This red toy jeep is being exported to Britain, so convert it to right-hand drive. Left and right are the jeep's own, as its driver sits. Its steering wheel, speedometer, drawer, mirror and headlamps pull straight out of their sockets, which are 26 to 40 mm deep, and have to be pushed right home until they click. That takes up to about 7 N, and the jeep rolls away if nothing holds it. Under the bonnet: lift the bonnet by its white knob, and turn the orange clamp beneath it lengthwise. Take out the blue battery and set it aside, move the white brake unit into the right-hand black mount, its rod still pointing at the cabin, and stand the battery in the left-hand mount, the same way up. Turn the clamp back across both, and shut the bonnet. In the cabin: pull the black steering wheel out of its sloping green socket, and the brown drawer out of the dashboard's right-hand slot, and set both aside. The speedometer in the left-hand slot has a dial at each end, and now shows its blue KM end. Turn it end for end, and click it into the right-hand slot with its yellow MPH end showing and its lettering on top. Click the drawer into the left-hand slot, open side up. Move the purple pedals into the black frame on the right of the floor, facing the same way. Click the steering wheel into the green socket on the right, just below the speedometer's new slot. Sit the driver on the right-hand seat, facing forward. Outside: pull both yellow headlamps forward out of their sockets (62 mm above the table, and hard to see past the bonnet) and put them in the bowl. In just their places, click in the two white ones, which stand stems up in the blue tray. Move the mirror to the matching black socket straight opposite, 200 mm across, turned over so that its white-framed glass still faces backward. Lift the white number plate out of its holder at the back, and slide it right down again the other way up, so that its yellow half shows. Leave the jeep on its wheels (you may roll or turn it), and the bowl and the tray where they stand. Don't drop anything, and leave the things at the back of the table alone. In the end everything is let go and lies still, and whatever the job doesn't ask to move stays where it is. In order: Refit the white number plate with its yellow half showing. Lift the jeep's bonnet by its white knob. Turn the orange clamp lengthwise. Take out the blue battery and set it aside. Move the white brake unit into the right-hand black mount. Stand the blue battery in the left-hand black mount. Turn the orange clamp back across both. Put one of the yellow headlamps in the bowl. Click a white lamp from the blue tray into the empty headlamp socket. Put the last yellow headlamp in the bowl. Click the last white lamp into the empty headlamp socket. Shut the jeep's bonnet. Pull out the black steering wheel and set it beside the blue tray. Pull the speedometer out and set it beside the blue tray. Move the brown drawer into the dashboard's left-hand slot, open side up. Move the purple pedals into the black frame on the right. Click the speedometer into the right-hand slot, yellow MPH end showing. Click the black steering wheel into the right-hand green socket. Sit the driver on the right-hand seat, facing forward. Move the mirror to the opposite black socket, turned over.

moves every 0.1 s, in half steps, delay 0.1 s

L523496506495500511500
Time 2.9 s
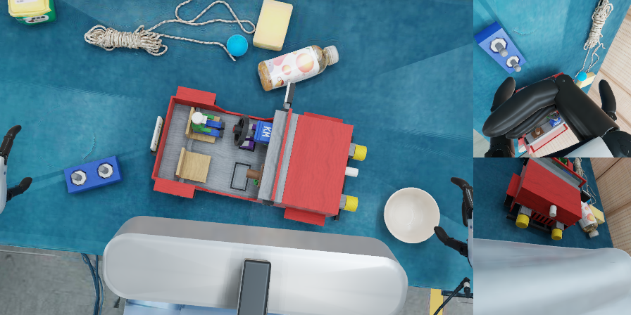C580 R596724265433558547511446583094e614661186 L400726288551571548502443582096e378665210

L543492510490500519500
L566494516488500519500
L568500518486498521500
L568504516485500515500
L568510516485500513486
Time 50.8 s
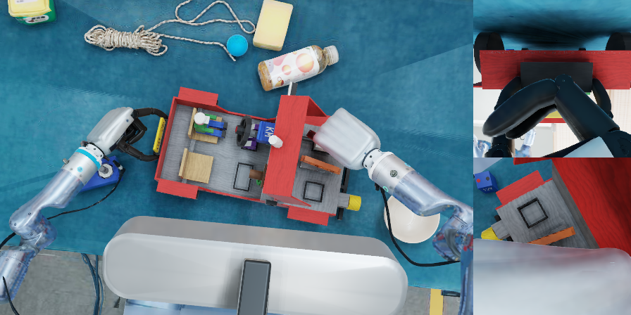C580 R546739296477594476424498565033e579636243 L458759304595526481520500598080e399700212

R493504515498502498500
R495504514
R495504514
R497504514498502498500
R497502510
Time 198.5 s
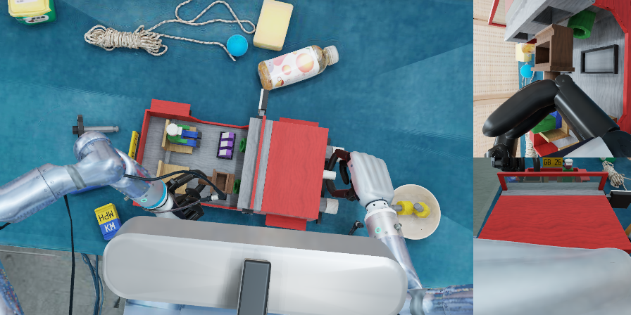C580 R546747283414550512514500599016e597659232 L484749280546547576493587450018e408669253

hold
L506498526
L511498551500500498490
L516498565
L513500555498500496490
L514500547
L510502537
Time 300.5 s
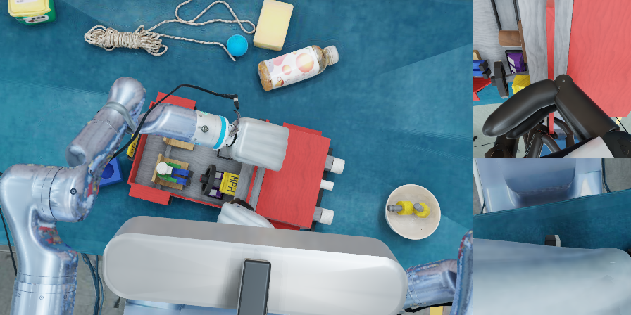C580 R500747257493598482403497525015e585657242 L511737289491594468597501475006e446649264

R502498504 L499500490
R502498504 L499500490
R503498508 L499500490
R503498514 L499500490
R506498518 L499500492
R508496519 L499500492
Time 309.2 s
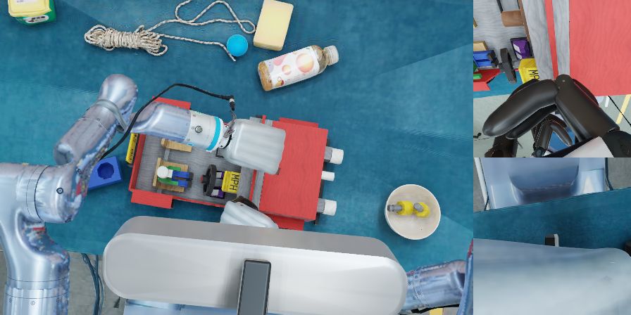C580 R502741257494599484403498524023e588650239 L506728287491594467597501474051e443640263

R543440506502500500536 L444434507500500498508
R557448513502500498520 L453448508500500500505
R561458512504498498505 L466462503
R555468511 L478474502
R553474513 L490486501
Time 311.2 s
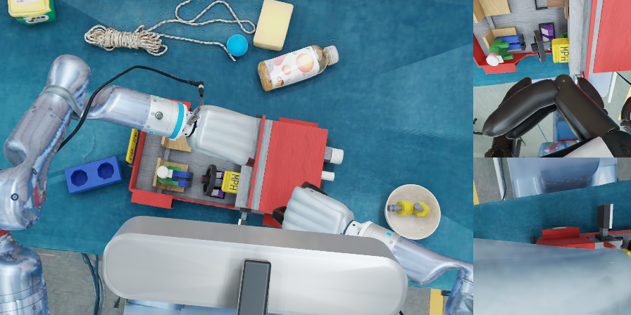C580 R530723262494599485403498525056e598625220 L495716288491594467597500474055e437631260

hold
hold
hold
hold
hold
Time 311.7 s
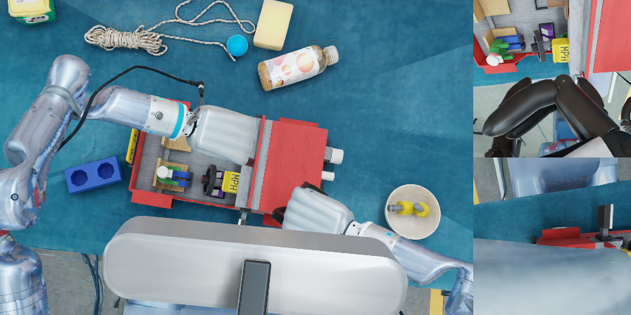C580 R530723262495599485403498524056e598625220 L495716288491594467597500474055e437631260

hold
hold
hold
hold
hold
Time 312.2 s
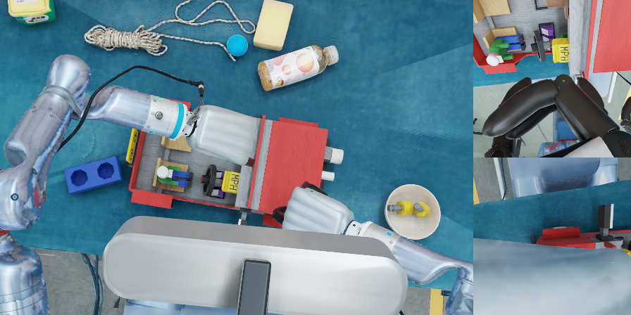C580 R530723262495599485403498524056e598625220 L495716288491594467597500474055e437631260

done
